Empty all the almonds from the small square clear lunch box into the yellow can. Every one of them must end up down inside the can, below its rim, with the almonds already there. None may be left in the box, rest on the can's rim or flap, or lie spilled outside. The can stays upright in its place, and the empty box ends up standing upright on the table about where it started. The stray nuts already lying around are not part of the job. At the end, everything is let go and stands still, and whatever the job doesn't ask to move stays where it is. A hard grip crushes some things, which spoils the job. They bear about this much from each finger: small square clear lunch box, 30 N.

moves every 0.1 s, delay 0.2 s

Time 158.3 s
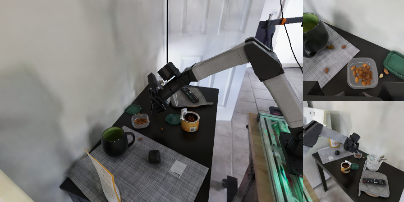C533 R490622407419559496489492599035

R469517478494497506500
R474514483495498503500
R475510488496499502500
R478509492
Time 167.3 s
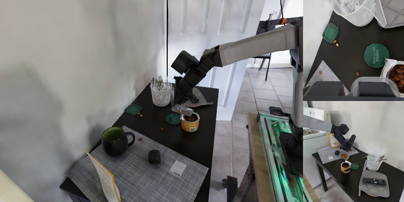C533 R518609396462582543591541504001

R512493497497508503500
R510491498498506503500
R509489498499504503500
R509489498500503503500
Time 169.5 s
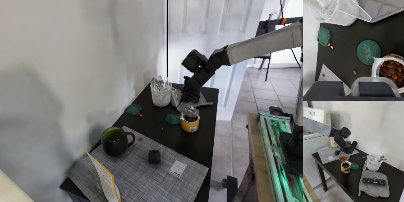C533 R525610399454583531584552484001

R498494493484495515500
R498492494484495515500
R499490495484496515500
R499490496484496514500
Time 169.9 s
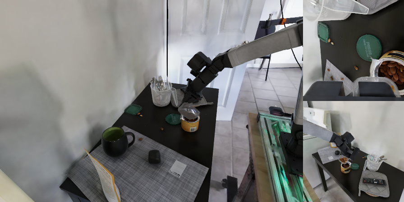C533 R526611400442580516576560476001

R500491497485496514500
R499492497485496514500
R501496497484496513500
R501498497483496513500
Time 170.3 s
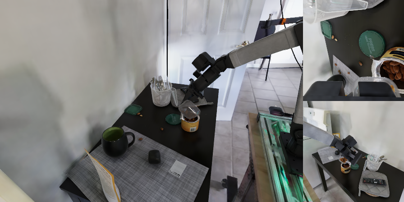C533 R527609402433574508569565469001

R501501498483496512500
R502504498482496512500
R503508498482496511500
R503508498481497510500
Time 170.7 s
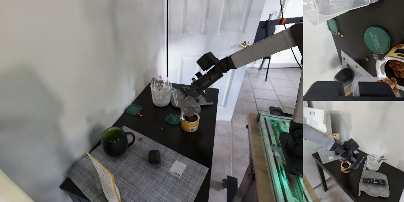C533 R528606404423563498559571460001

R503507498481497510500
R503506498481496511500
R504507499481496511500
R503508497485496507500
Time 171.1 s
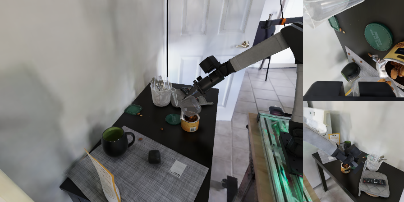C533 R529606406417555491552571452001

R504508497485497507500
R503506498485497508500
R503508499486497507500
R505510499485497506500
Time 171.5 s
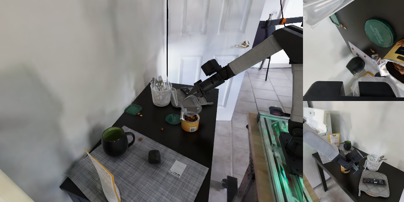C533 R530606407412545485545571446001

R505510500485497507500
R504509499486497506500
R503509497488498503500
R501508496491497501500
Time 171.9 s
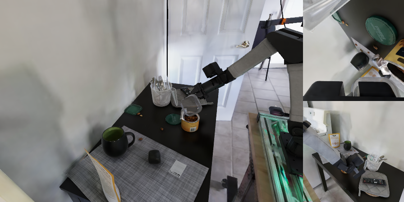C533 R532606408409537481540568438001

R500507496494498501500
R500508498495498501500
R500509498496498500500
R501508498496498500500
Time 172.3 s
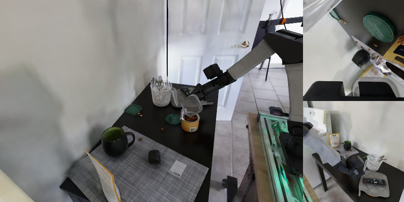C533 R532607408409535479540566436001

R500504499
hold
hold
hold
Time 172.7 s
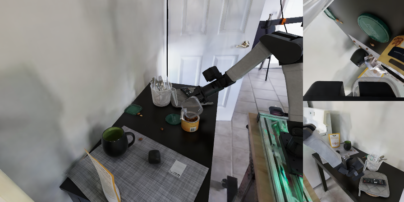C533 R532608407409534476541564434001

hold
R500496502502500501500
R500492502503500501500
R497486500509498502500
R495480499515495503500
R491476499523492505500
R487472501530489507500
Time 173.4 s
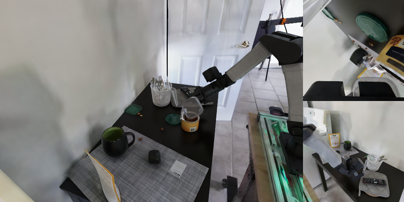C533 R533609406410535475543562434001

R486474500533488508500
R485477498535487508500
R485481498535487508500
R485483499535488507500
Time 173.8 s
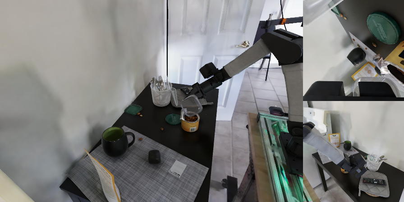C533 R530606406411537472546575453001

R484485500535488507500
R483488499534488506500
R482490500534488506500
R482492500534488506500
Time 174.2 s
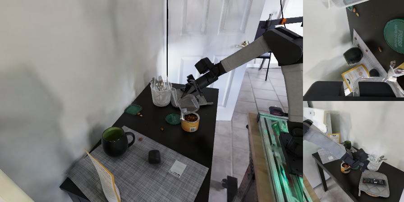C533 R527603405413540472546587481001

R481495501533488506500
R481498501532488505500
R480500501531488504500
R480503501531488503500
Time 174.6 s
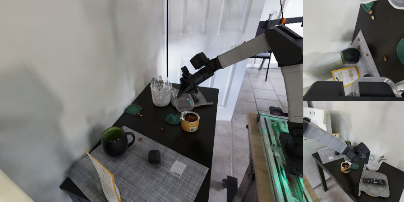C533 R522602404414543472542590511001

R477505501531488504500
R474505502531488504500
R469507501531489504500
R465509501531489503500
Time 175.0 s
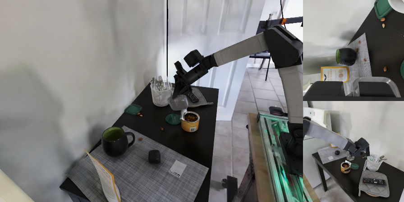C533 R516603403416547473535585539001

R462511501531489503500
R461512502531489504500
R462514502530489504500
R462514503530489504500
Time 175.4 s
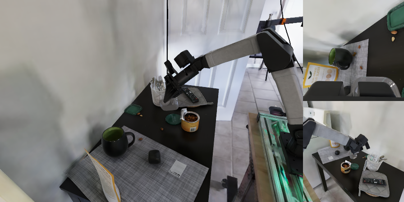C533 R505608402418551475526573563001

R462515504531490504500
R462514504531490505500
R463515504531489505500
R464516504531489504500
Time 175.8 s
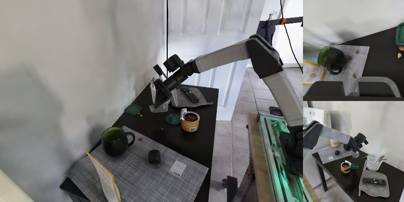C533 R493615401419555479514553584001

R467518505531489504500
R468518505531489505500
R471519505531489505500
R474519505531489505500
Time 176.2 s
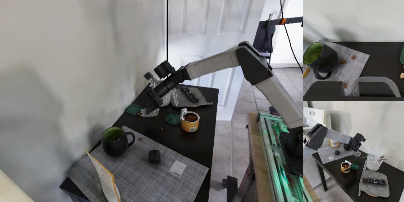C533 R485622401420557482503533594001

R477520505529490504500
R480518505526491503500
R485512505521493502500
R488508505515496502500
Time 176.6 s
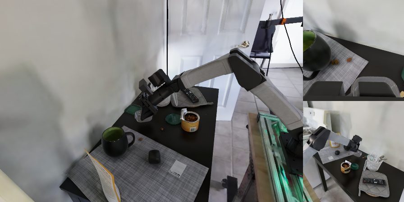C533 R479631401419558487491510599001

R489504505511498503500
R490504504508499503500
R493507502506499501500
R495508500504499500500
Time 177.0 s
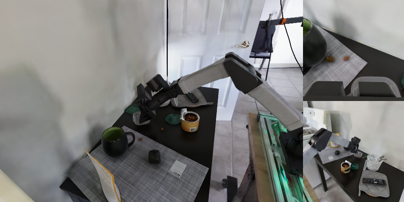C533 R477634402418557489487500599001

R496509499504500499500
R495507499504500500500
R495506500504500500500
R496506499504499500500
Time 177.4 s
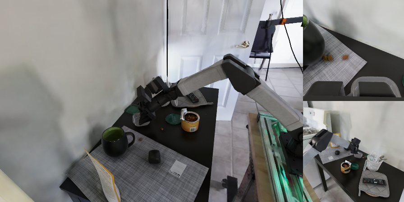C533 R477637402419557490487500599001

R496507498504499500500
R496505499504499500500
R497503498504500500500
R497503498504500500500
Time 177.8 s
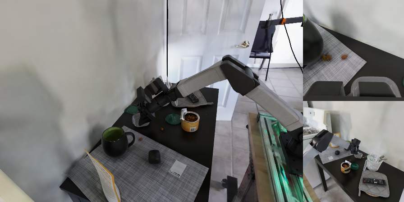C533 R476638403418557490487500599001

R498503498503500499500
R499505497503499498500
R499505497503499499500
R498504497503499499500
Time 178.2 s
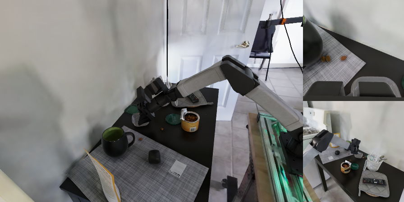C533 R476638403418557490487499599001

R499502498
hold
hold
hold
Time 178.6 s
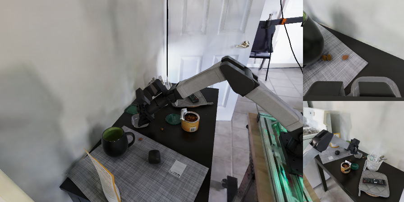C533 R476639402419557491486497599001

hold
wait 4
R499499501500500500535
R499499501500500500535
R499498501500500501525
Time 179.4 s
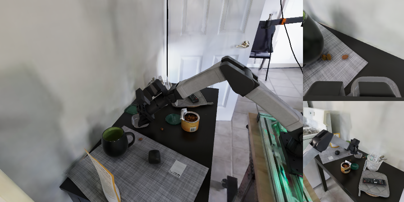C533 R476639402419558491486497599011

R498497501
R498497500
R498497500
R498497500
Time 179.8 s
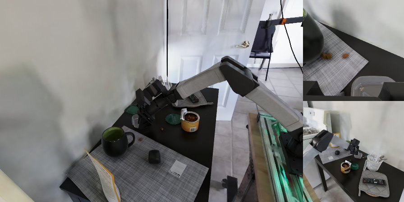C533 R476640402419558491486497599036

R499497500
R499493500
R498488500500500502500
R496475501501500504500
R494461502502500507500
R501446502503500507513
R507432502502500506513
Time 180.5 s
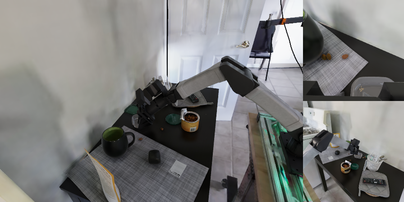C533 R476639402419558491486497599036

R521431503502500505521
R530441504501500504512
R534461505500500502507
R534480505499500500509
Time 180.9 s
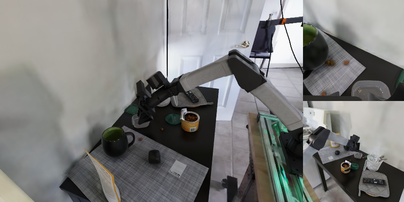C533 R478624402416554492487494599066

R532490502499499498514
R528489499499498499505
R521483498
R519479498
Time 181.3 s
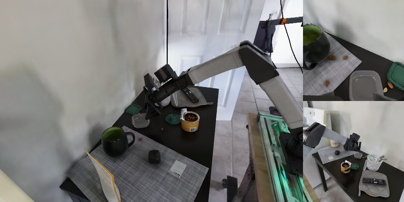C533 R487623404418557492488496599075

R517479499
R517481499
R517483500
R517484500
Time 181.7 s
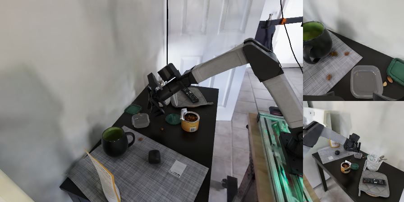C533 R490622404418556491487496599075

R515483500
R512482499
R509482498
R508483498
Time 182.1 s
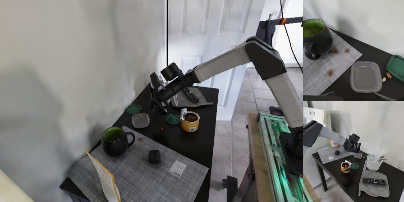C533 R493622405418557491487496599075

R508484498
R508484498
R505485499
R503489500
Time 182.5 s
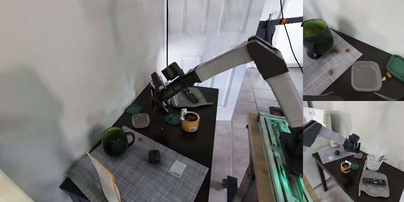C533 R494620404418556491486496599075

R502497499
R502503499
R501505499
R500503500
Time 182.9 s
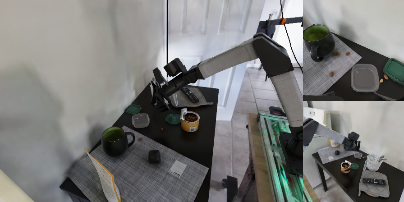C533 R495617404417554491486495599075

R500502500
R500502500
hold
R500502500
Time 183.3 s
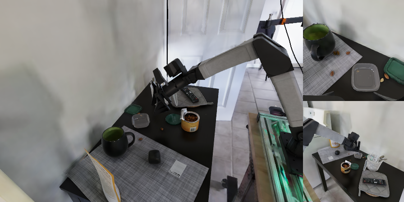C533 R495617404417554491486495599075

R500502500
hold
hold
hold
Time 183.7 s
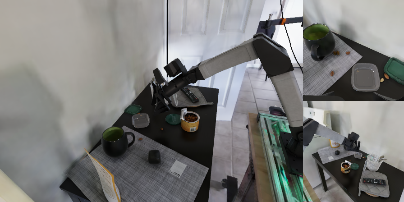C533 R495617404417554491486495599075

hold
hold
hold
hold
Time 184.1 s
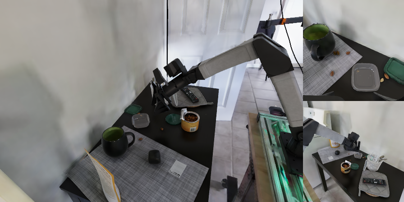C533 R495617404417554491486495599075

done
